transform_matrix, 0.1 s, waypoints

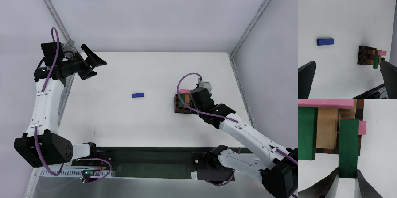R 258 -214 124, 70 -6 -71, -9 -100 0, 24. L 366 264 299, 75 -42 -51, 11 -68 72, 92. Camera -103 13 852, 48 2 -88, 2 -100 -1
right matrix: 0.709 -0.085 0.700 0.258 -0.064 -0.996 -0.056 -0.214 0.703 -0.005 -0.711 0.124; gripper: 0.024
left matrix: 0.654 0.110 0.748 0.366 0.596 -0.685 -0.420 0.264 0.466 0.721 -0.513 0.299; gripper: 0.092

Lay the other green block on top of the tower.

right matrix: 0.680 -0.099 0.726 0.266 -0.072 -0.995 -0.068 -0.214 0.730 -0.006 -0.684 0.120; gripper: 0.014
left matrix: 0.654 0.108 0.749 0.366 0.595 -0.685 -0.421 0.264 0.467 0.721 -0.512 0.299
